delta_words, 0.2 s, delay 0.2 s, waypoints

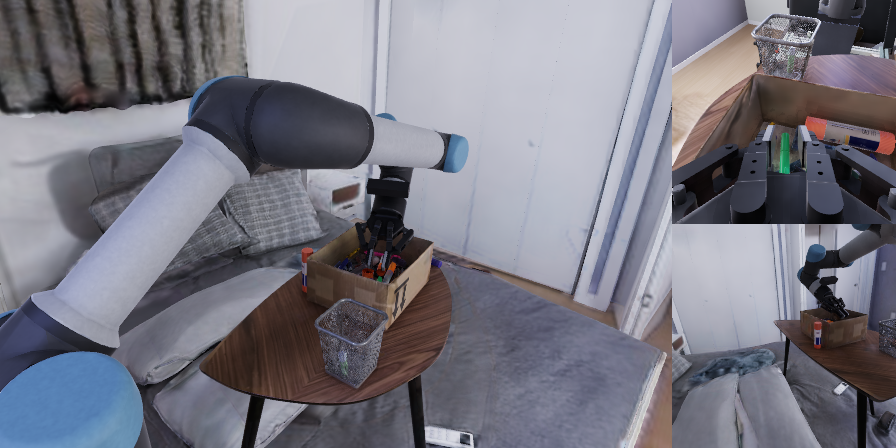R 94 438 773, -23 57 -79, -96 0 29, 22. Camera 544, 0 42 91, 100 -1 0

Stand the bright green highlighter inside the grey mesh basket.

R right 2 down 31 near 3 tipaway 1 open 1
